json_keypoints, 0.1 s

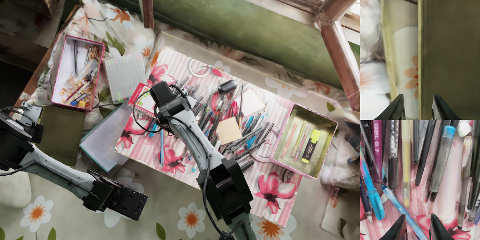R 279 140 83, 2 3 -100, -6 -100 -3, 23. L 75 631 -62, 11 26 -96, 25 -94 -23, 27. Camera 111 49 1126, 18 8 -98, 40 -92 0
{"right": {"points": [276.7, 137.4, 202.5, 279.7, 161.9, 83.1, 277.3, 119.0, 82.0]}, "left": {"points": [61.2, 599.5, 53.1, 80.7, 608.9, -67.2, 69.1, 653.0, -56.6]}}

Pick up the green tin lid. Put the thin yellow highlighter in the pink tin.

{"right": {"points": [270.6, 161.4, 175.7, 271.4, 181.4, 55.5, 266.3, 139.4, 55.9]}, "left": {"points": [60.1, 608.5, 19.1, 76.3, 617.1, -101.9, 64.3, 662.3, -90.7]}}
